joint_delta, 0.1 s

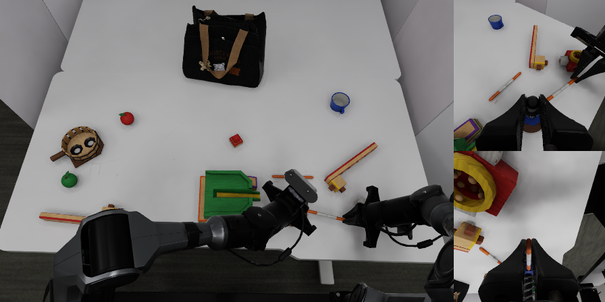R joints -32 89 -33 32 50 50, 203 -316 59, 9 41 -91, -97 22 0, 7. L joints -73 116 -79 64 23 -77, 232 -181 127, 49 -55 -67, -75 -66 0, 16. Camera -3 -9 848, 44 1 -90, 3 -100 0

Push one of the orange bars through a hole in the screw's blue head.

R524491509512484522493 L500520507480511512484
